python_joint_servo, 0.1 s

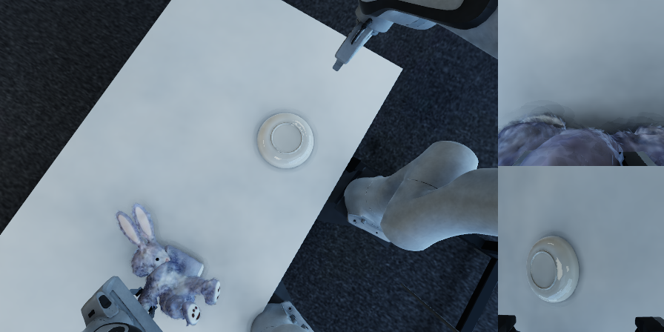R joints 2 -12 -43 -142 17 111 -4, 328 -446 201, -1 53 -85, 0 -85 -53, 76. L joints 28 -2 -3 -154 -25 138 10, 341 375 91, -6 -34 -94, 99 -15 -1, 44. Camera 283 14 918, 8 -12 -99, -78 -63 1
right.servo_j([0.043, -0.205, -0.758, -2.484, 0.303, 1.945, -0.063])
right.gripper.move(0.076)
left.servo_j([0.490, -0.037, -0.057, -2.693, -0.435, 2.406, 0.168])
left.gripper.move(0.044)

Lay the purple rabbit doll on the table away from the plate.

right.gripper.move(0.077)
left.servo_j([0.488, -0.034, -0.062, -2.695, -0.440, 2.411, 0.166])
left.gripper.move(0.068)
